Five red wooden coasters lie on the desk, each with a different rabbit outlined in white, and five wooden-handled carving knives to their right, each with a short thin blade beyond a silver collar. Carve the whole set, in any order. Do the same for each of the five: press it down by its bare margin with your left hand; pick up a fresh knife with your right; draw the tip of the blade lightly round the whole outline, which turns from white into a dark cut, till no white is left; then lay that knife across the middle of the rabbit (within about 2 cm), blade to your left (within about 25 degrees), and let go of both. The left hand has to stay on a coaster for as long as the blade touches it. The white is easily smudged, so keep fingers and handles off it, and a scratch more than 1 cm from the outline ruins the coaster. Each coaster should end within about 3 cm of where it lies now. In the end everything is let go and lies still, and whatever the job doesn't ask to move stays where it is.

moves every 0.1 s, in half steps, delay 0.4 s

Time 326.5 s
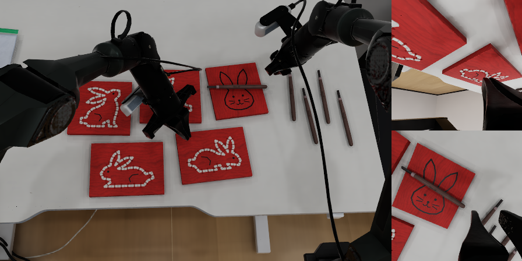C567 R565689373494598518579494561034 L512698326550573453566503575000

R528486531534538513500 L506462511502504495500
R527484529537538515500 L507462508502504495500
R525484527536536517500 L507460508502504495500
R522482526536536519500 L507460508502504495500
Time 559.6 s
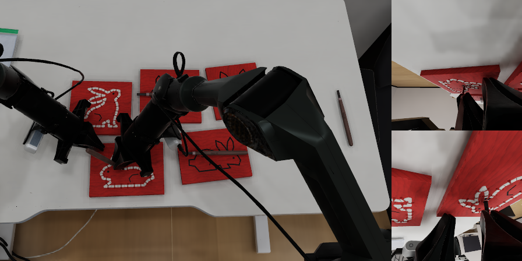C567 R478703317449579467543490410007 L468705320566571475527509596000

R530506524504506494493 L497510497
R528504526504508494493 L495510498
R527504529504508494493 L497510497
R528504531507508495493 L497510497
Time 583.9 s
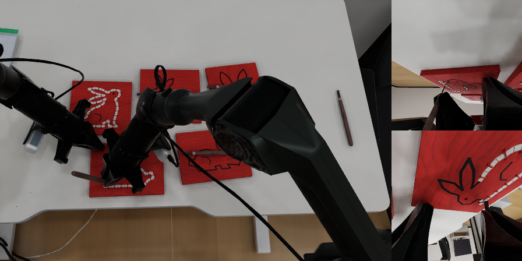C567 R473702308453581463552491415007 L468705320566571475526509596000

R488508489 L497510497
R486508486502496499493 L497510497
R486508486503494501493 L495510498
R488508491 L495510498
R493508498 L497510497
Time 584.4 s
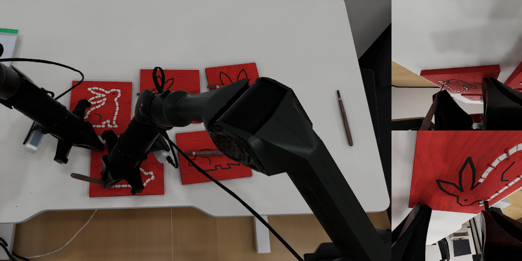C567 R472703307454581463553491415007 L468705320566571475526509596000

R495508504 L497510497
R494506506 L497510497
R494494508 L497510497
R495480510503502503493 L495510498
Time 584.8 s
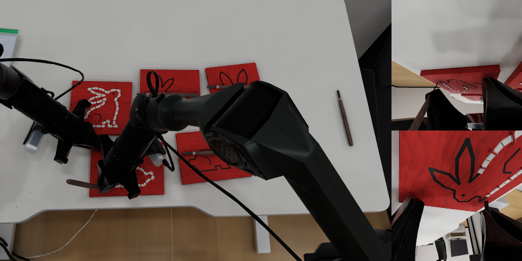C567 R471703304455580462555491417007 L468705320566571475526509596000

R494484508 L495510498
R494490508 L497510497
R494496508 L497510497
R494496508 L497510497
R494496508 L497510497
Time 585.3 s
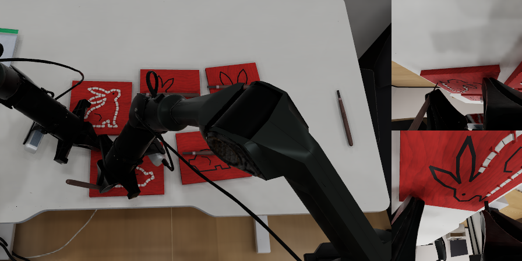C567 R471703305455581462555492417007 L468705320566571475526509596000

R494496508 L495510498
R494496508 L495510498
R494496508 L497510497
R496496508 L497510497
R496496508 L495510498
R496498506 L497510497
R498498505 L497510497
R497498503 L497510497
L495510498
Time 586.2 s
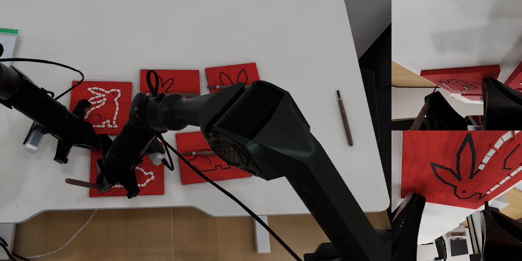C567 R470702305454580462555492417007 L468705320566571475526509596000

L495510498
L497510497
L497510497
R499506504 L495510498
R500512506 L497510497
R504516505499500496493 L497510497
R511522500496502495493 L495510498
R522524496495504493493 L495510498
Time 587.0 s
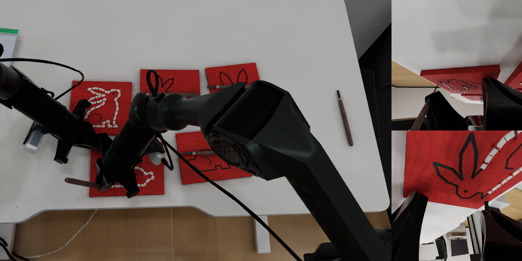C567 R470702305454580463555493417007 L468705320566571475526509596000

R532522495493504492493 L497510497
R534520494493504492493 L497510497
R532518493493504492493 L497510497
R527514493493502492493 L497510497
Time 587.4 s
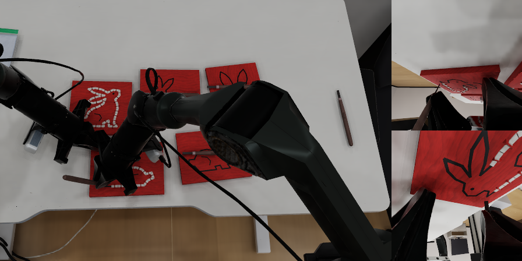C567 R469702307453580464555495416007 L468705320566571475526509596000

R526512491494502494493 L495510498
R528512490493502492493 L495510498
R531512491493502492493 L497510497
R530512489493502492493 L497510497
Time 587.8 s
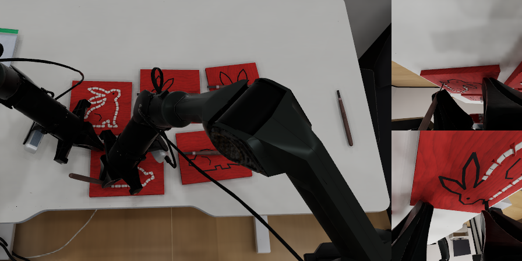C567 R472703307453581464553492415007 L468705320566571475526509596000

R530512489493502492493 L495510498
R530512489493502492493 L495510498
R530512489493502492493 L497510497
R532512489493502492493 L497510497
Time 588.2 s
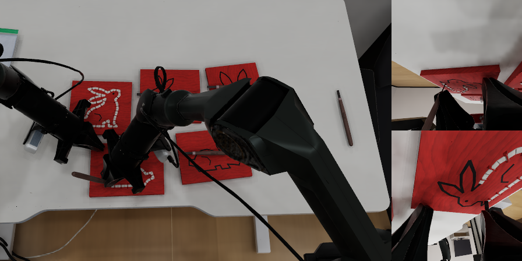C567 R473703308454581464552491415007 L468705320566571475526509596000

R532512489493502492493 L497510497
R532512489493502492493 L495510498
R530512489493502492493 L495510498
R530512489493502492493 L497510497
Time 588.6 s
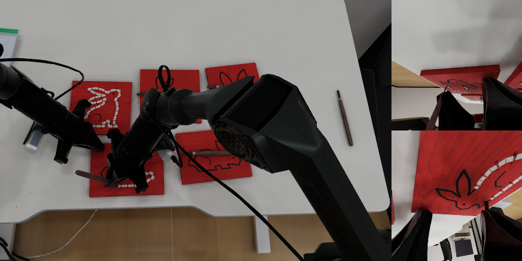C567 R475703308454581463550490414007 L468705320566571475526509596000

R530512489493504492493 L497510497
R532510489493504492493 L495510498
R532510489493504492493 L497510497
R530512489493502492493 L497510497
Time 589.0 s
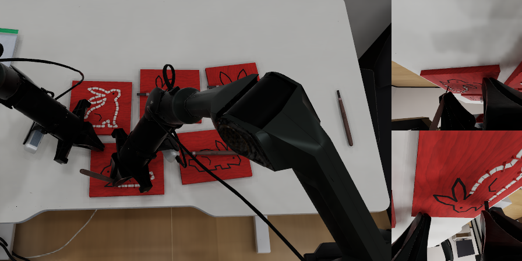C567 R478703308454581463549488414007 L468705320566571475526509596000

R529512492494502494493 L495510498
R531510491494502494493 L495510498
R531510491493504492493 L497510497
R530510489493504492493 L497510497
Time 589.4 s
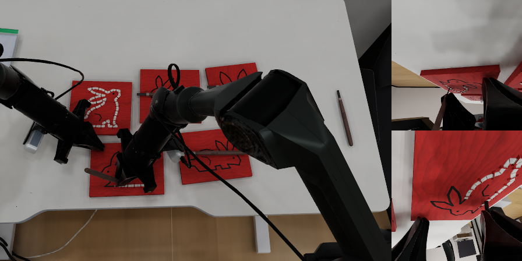C567 R480703308455581463547486413007 L468705320566571475526509596000

R530510487494502494493 L495510498
R530510489494502494493 L495510498
R528510490494502494493 L495510498
R526510491494502494493 L497510497
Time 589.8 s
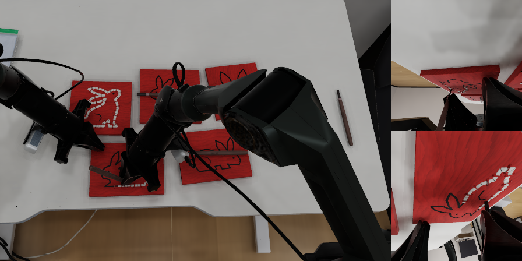C567 R482703309455581463545485412007 L468705320566571475526509596000

R528510490494502494493 L497510497
R530510489494504494493 L497510497
R530510489493504492493 L495510498
R528510490494502494493 L495510498
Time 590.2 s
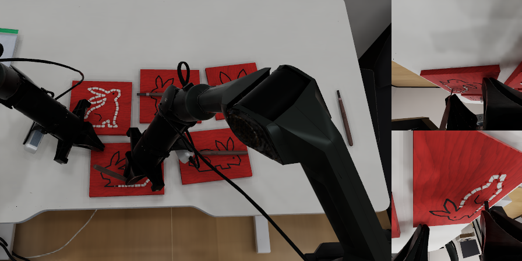C567 R485703309455581463544483412007 L468705320566571475526509596000

R526510491494502494493 L497510497
R528510490494502494493 L497510497
R530510487494502494493 L497510497
R529510492494504494493 L495510498
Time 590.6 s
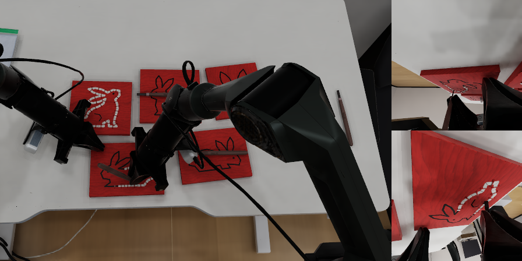C567 R487703309456581463542482411007 L468705320566571475526509596000

R527510497495504493493 L497510497
R524508502496504495493 L497510497
R523508505496504495493 L495510498
R523508505496504495493 L495510498
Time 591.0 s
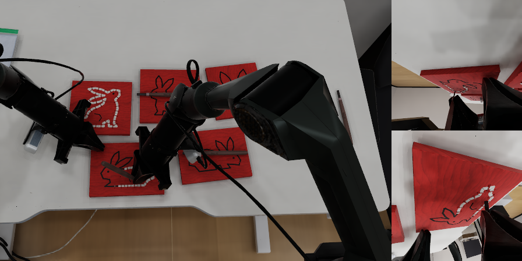C567 R489703310456581463540481410007 L468705320566571475526509596000

R523508500496504495493 L497510497
R525508498496504495493 L497510497
R526510495494504496493 L495510498
R525510493494504494493 L497510497
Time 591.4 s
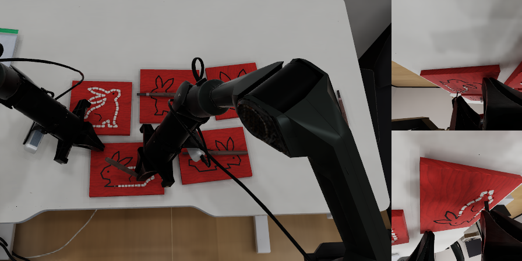C567 R490703311455581463538480410007 L468705320566571475526509596000

R527510493494504494493 L497510497
R527510493494504494493 L495510498
R528510494494504496493 L497510497
R523508494496502495493 L497510497
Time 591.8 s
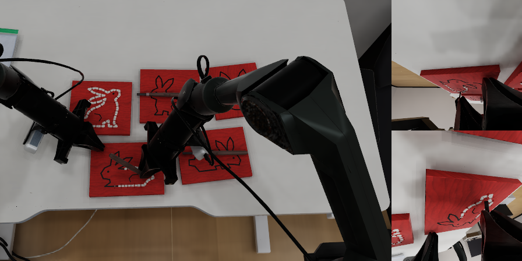C567 R492703313455582464536480409007 L468705320566571475526509596000

R520510491496502495493 L497510497
R515508488496500495493 L495510498
R513508489 L495510498
R512494487 L495510498
